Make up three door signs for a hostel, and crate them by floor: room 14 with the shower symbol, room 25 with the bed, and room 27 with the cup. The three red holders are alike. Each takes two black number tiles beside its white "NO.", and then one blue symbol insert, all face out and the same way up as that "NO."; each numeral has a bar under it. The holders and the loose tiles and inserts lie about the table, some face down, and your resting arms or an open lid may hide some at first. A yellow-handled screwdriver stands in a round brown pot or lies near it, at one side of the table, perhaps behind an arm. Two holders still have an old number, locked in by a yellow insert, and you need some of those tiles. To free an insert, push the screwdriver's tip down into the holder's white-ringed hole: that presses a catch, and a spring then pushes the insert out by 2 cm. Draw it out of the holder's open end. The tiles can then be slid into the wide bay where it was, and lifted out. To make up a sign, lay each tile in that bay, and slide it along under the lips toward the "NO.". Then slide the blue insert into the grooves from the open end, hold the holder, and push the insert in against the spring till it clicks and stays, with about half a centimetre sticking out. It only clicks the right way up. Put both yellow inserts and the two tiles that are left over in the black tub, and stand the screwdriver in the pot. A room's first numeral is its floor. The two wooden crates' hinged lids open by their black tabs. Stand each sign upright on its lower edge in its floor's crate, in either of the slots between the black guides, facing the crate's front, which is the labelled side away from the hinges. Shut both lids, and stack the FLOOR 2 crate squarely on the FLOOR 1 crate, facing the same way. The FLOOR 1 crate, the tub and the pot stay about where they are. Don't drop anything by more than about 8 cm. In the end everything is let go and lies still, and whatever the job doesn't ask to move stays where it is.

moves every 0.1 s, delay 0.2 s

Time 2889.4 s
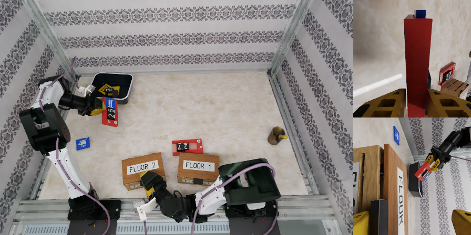C556 R464690308426517565496402521071 L414690385571568517569427504016

R502480513492501497500
R502482515492500497500
R500481522491500497500
R499480528490500497500
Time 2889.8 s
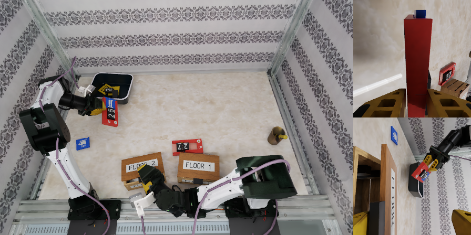C556 R463683311426522564494404527071 L414690385571568517569427504016

R498479532488500497500
R498479533487500497500
R498481532485499497500
R498484533485499496500
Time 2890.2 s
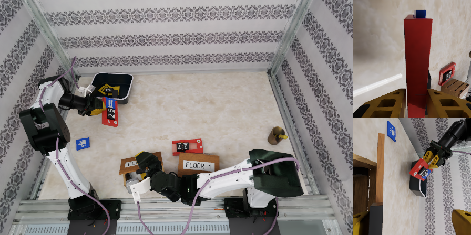C556 R461678320428529563492406534071 L414690385571568517569427504016

R499488533484498496500
R499492530484498496500
R500499519487498496500
R499508514488497495500
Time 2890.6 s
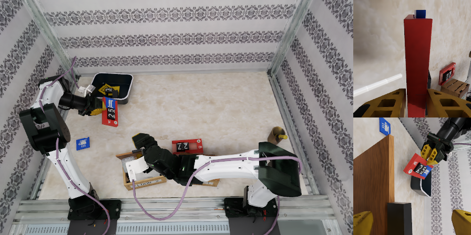C556 R458671335429538559492412547071 L414690385571568517569427504016

R499516512488497493500
R499517514488498493500
R501514513490499494500
R502512508491499495500
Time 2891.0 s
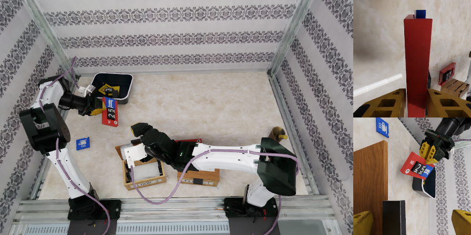C556 R457670340428543555490416553071 L414690385571568517569427504016

R502512505492500496500
R502512505492500496500
R502512506492500496500
R502512507492500496500
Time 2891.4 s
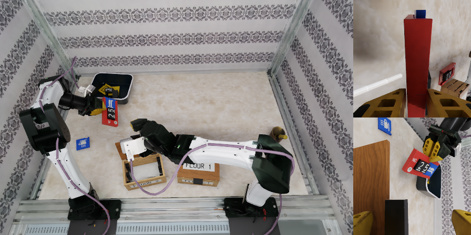C556 R456671344429547552488419558071 L414690385571568517569427504016

R503511508492501496500
R503510505493501497500
R504509502494501497500
R504508499495501497500
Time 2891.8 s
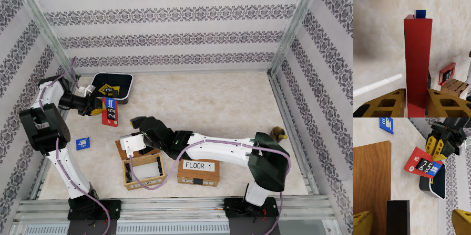C556 R455672347429550550487422561071 L414690385571568517569427504016

R504508499496501497500
R504508500496501497500
R504508500496501497500
R503507500497501498500
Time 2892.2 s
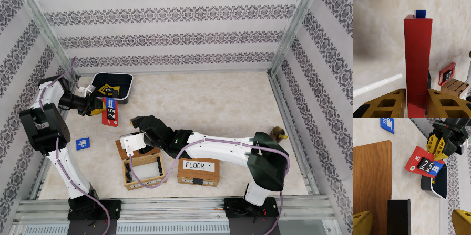C556 R455673347430551549487422562071 L414690385571568517569427504016

R503505500
R502503500
R501502500
hold
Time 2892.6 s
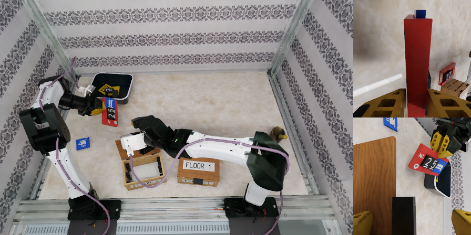C556 R456674346431554548486424564071 L414690385571568517569427504016

hold
hold
R508498493499499498500 L501496503506500502490
R516496485499499497500 L502492506511500504490
R528489481499498497500 L504480503517500505490
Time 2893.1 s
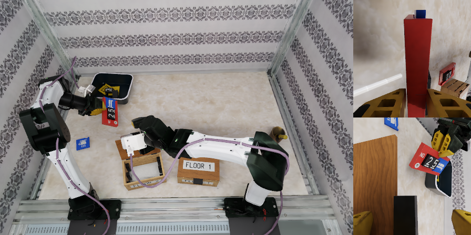C556 R456675346431554548486425564071 L414690385571568517569427504016

R538478478500497500500 L505463500522499507490
R542471478501497502500 L507452498524500508490
R540478486502495503500 L510447495523500507490
R540492496502494502500 L513450492520500507490
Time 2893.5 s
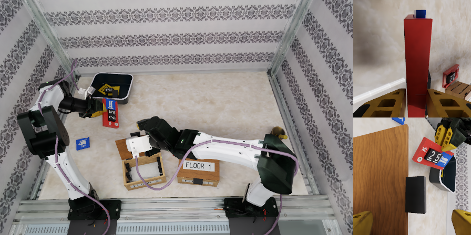C556 R464671342432556547484426565071 L415687383568569525572430497016

R541505503502494500500 L515453487518500506490
R531506501502494500500 L512462490514500505490
R528502499503493501500 L511460490514499505490
R529501501504492502500 L511460489513499505490
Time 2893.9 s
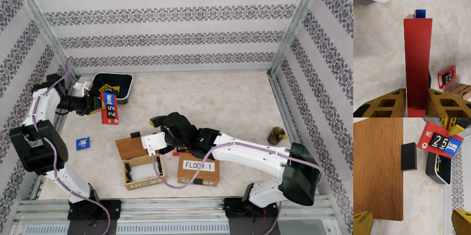C556 R477671345431556546484426566071 L420674378565568534575435488016

R535503505504493502500 L514457484513499505490
R528500504505494503500 L512461487512500504490
R525499502505492503500 L513461484510500504490
R526500503505492503500 L514464480508501505490
